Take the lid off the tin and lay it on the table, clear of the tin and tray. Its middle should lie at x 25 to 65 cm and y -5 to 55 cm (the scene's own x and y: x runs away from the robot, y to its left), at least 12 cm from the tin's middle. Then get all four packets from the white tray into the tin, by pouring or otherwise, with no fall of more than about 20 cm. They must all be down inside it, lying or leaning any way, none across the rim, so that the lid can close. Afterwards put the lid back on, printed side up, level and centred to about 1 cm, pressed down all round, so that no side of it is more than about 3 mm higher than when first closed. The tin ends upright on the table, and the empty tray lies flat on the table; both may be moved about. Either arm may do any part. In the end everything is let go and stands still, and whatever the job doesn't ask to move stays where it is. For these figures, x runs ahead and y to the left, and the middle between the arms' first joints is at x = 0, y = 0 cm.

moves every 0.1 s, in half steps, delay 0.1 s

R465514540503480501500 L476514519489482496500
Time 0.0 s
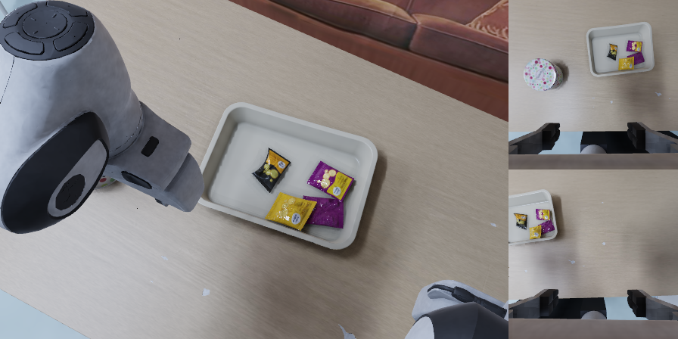C564 R562646265500600499589499454078e510560163 L461646315500600500590500456079e411560213

R430530583506462504500 L451530541479464490500
R399544619509444504500 L431544558469448487500
R383556636508438507500 L422552571461440484500
R384562642506434508500 L423556577457438486500
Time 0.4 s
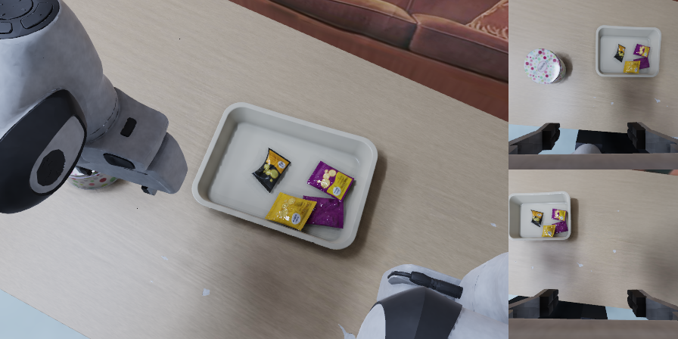C564 R553648275501600504595500470078e514558167 L454649319506600494595493471079e412558217

R386564646506434508500 L425558578455438487500
R389564648506434508500 L428556579455440487500
R390564650505434509500 L428556579454440485500
R388564651504434507500 L429556581454440485500
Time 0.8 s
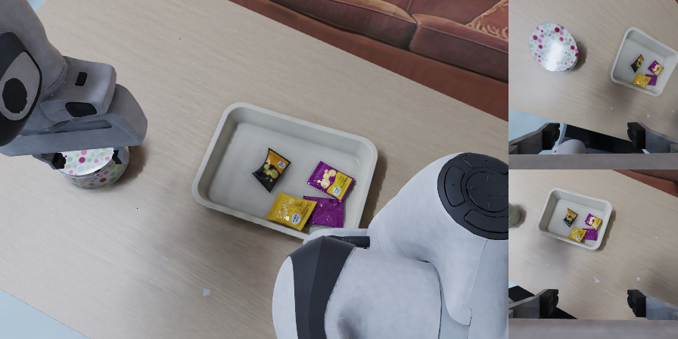C564 R535655294497600509600503504078e521554184 L442656328519596480598482503079e417554233

R388564651505434506500 L427556582454440485500
R386566655506434508500 L425556583454440485500
R385568653506432508500 L425558583454440485500
R386568655506432508500 L425558586454440485500
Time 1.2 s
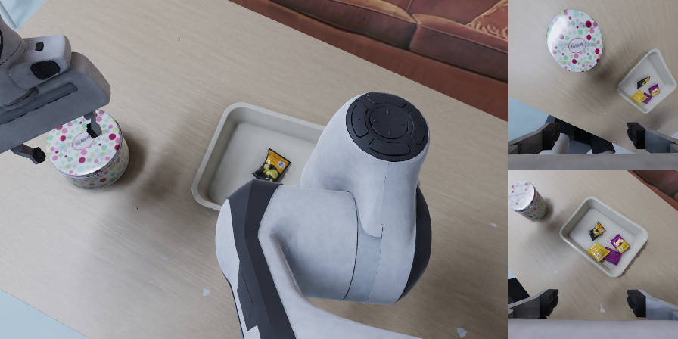C564 R518662314492599511593504537078e523555205 L430663338535589470590477537079e420555253

R384570656508434507500 L425558586454440485500
R383570658509434509500 L423560586456440484500
R382570656509434509500 L423560586456440484500
R386572655509432509500 L425562586455440482500
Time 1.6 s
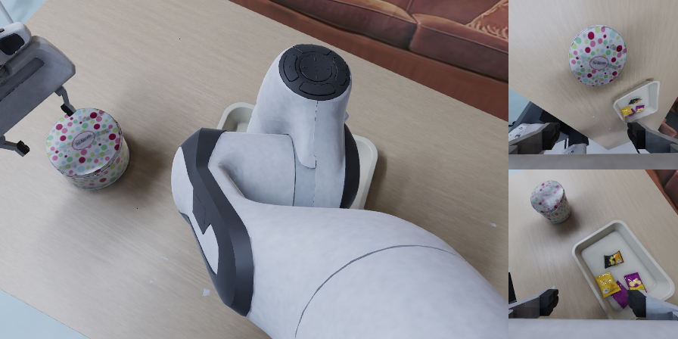C564 R501669334485598512575503566078e522561227 L419670349552579468571481567079e421560272

R388574651510430506500 L428564584455440482500
R398578639509430504500 L436570577455440482500
R407582626509430504500 L444572571457440482500
R412606614504450503500 L460600558468458485500
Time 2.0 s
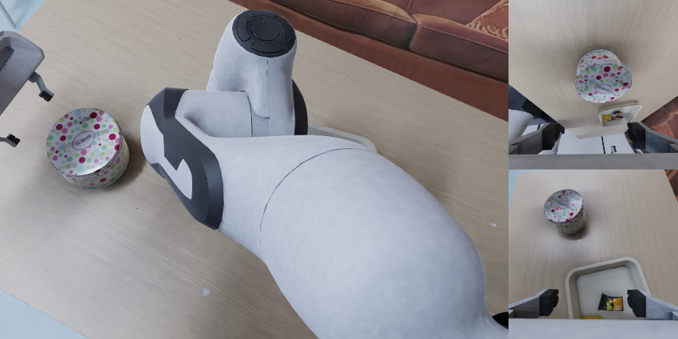C564 R484678353478597512548500587078e521574246 L409678359568569473545491589079e418570289

R415626606499470503500 L471624549479478490500
R439604578496484502500 L485600537486492494500
R463572550496490500500 L497566529491498496500
R485538532497494499500 L501532524495500496500
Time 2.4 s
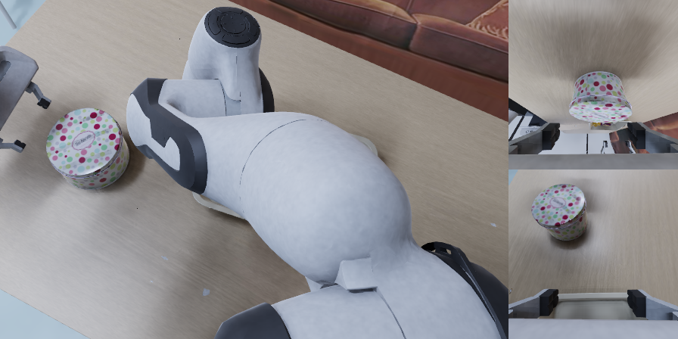C564 R473692365474596511535499594078e518589259 L404692363573564476532499595079e415580300

R498512519498494496500 L500510518
R501502511498494496500 L498500514
R501504506496494497500 L498500510497498495500
R501508502496496497500 L499502507497498495500
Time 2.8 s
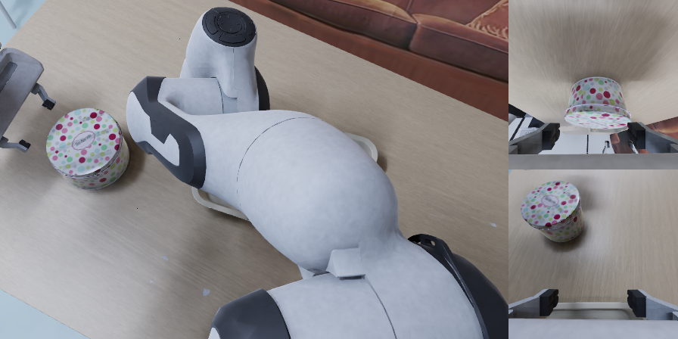C564 R472694368474596511534499594078e518593262 L404694365573564475533500595079e415583303

R500510500496496497500 L499504507497498495500
R500512500496496497500 L499504507497498495500
R500512500496496497500 L499504507497498495500
R500512500496496497500 L499504507497498495500
R500512500496496497500 L499504507497498495500
R500512500496496497500 L498504505497498495500
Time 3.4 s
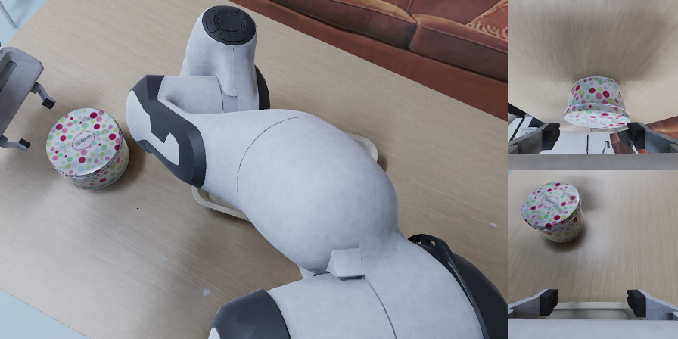C564 R472693368474596511534499594078e518593262 L404694365573563475533499595079e415583303

R501510502496496497500 L500506504
R499508503 L502506504
R499506503 L502502504
R499504503
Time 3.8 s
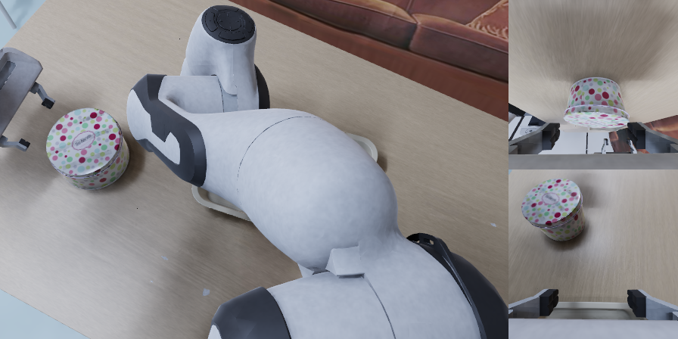C564 R472694368474596509533500594078e518594262 L404694366574562475532500595079e414584304

hold
hold
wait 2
R501540502 L499546503
R500580500 L496590505
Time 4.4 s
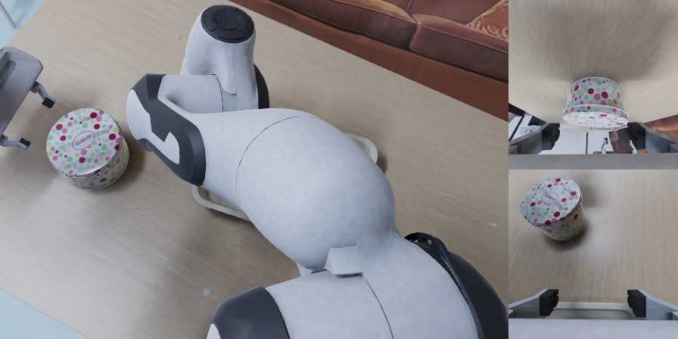C564 R472695368475596509533500594078e517595263 L404695366575562475532500595079e414585305

R498604501 L497598504
R496612506 L499590503
R510580506 L511554499
R524544503507502501500 L520518499506502504500
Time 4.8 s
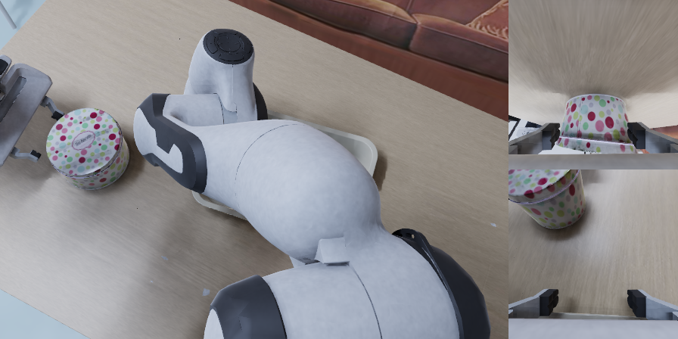C564 R473709366476597506532502595078e517601266 L405706365576560474531502595079e413591309

R542512494507502501500 L536498491507502505500
R554494484507502501500 L551492481507502505500
R584490457506502504500 L568492466507502505500
R612488429 L579492453507500505500
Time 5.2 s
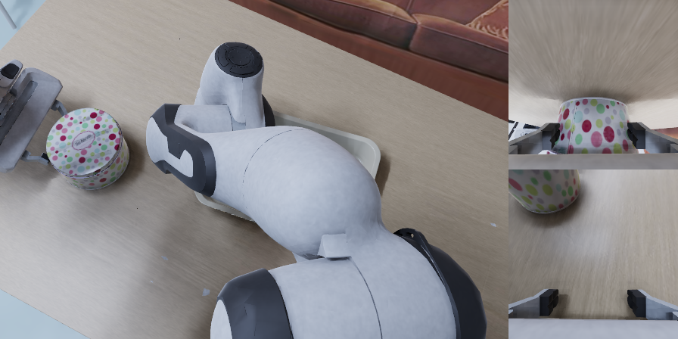C564 R478714366476597507532501595078e519603267 L409708365576559474531502595079e414592309

R633488408 L585490443505500506500
R639484393 L585490439505500506500
R637482385 L584488435507500505500
R631480382 L584488435508500507500
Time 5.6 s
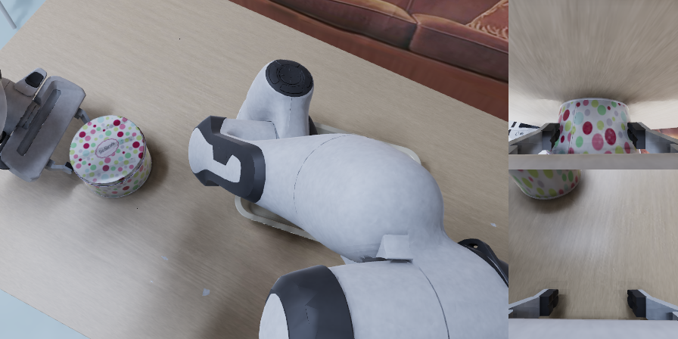C564 R497715359476597508532500595078e529596264 L421709360577559474531502595079e419587307

R626478382 L583488433508502507500
R624476383 L583488433508502507500
R624478386 L580488432507502505500
R624478386 L580488432507502505500
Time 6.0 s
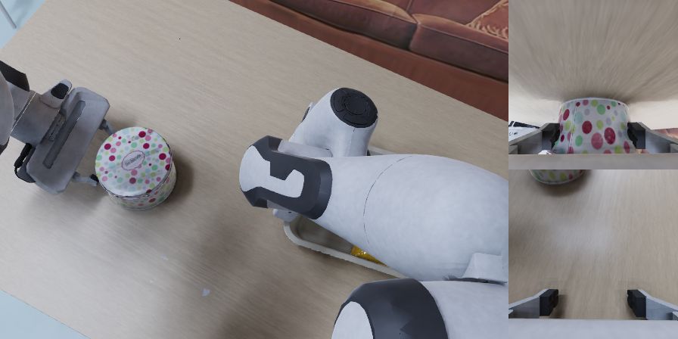C564 R518715346476597507532501595078e540589257 L433709354576559474531502595079e423582303

R603478398 L578490433507502505500
R584480410 L577490431508502507500
R532454439509500513500 L577490431508502507500
R488428463514498527500 L577490431508502507500
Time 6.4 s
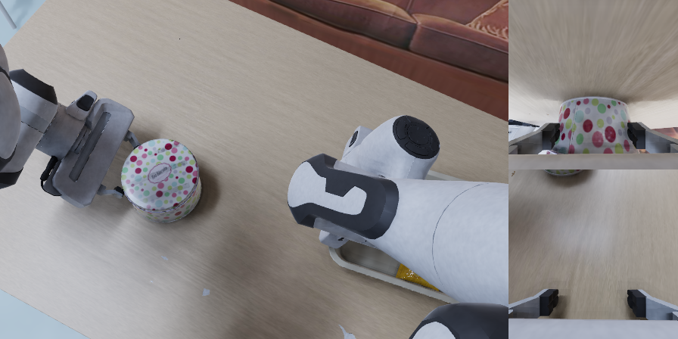C564 R535714335474596507532502595078e549583250 L446708348577559474531502595079e427578300

R446430456517498538500 L575490431508502507500
R426446434517500543500 L575492431508502507500
R416468410516500546500 L572492430508502507500
R413484400516502546500 L572494430508504507500
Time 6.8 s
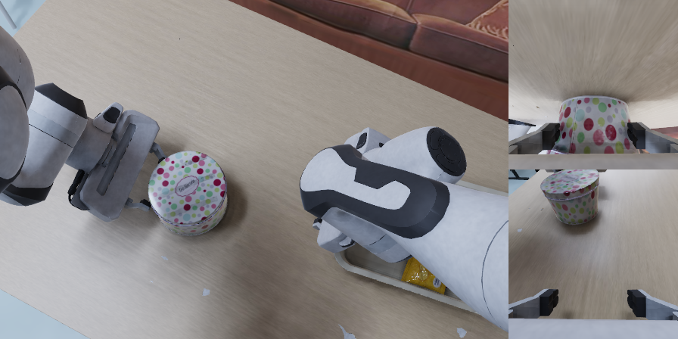C564 R528706332456589513530501595078e558581243 L458708342577559474530502595079e431575296

R414494402518504545500 L570494431508504507500
R413498408519506546500 L570494431508504507500
R431524434515506533500 L565494433508504507500
R449548461510506520500 L559494434508504507500
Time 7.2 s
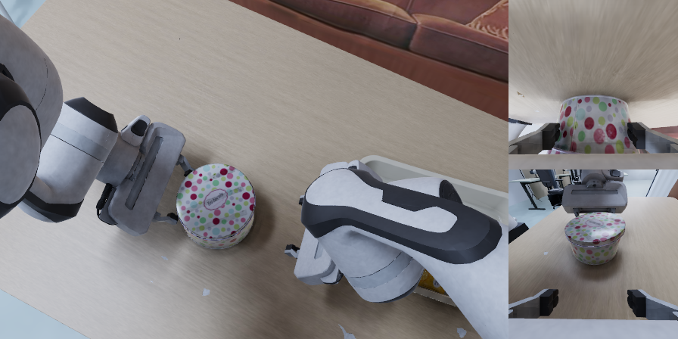C564 R515704320436575518529501596078e570584236 L471708335577558474530502595079e435573293

R461544481506506508500 L539496444509504509500
R465528493505506504500 L521496453509504509500
R470512498 L503496462509504509500
R471504501 L494496470508504507500
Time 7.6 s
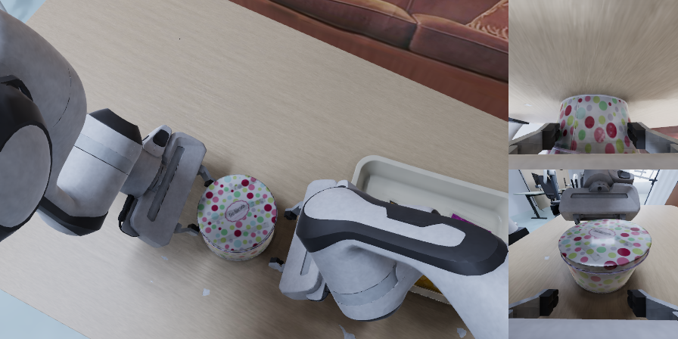C564 R509709317431569521530501595078e578593237 L479708331577558474530502595079e438572291

R474498502 L496496471508504507500
R475496499501502497500 L502496468507504505500
R471494497 L509494464507506505500
R464492496500502500500 L518494460506508504500
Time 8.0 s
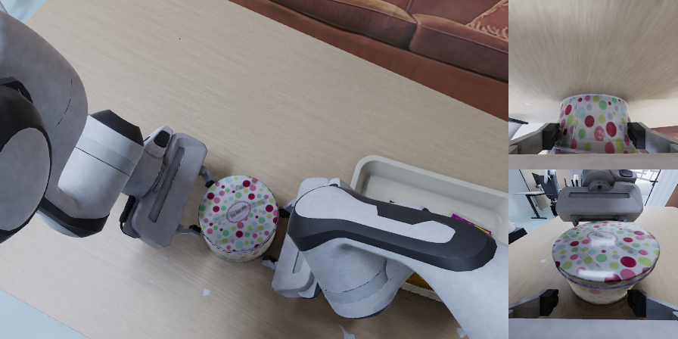C564 R507710319431569521529500596078e578594239 L479707330577559475530502595079e438571290

R463494494 L518494460506508504500
R463494494 L518494460506508504500
R463494494 L518494460505508504500
R463494494 L518494460505510504500
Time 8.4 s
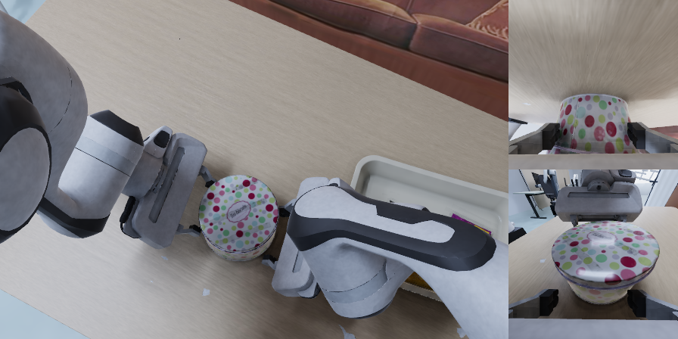C564 R507710319431569521529500596078e578594239 L479707330577559475529502596079e438571290

R465494493 L518494460505510504500
R465494493 L518494460505510504500
R465494493 L518494460505510504500
R465494493 L518494460505510504500
R477494498 L510498470506508504500
R488496504 L500502482507508505500
R501498511499504498500 L493506495508506507500
R514500513 L483510506508506507500
R512502505 L482510505508506507500
R510504497 L481512498506506508500
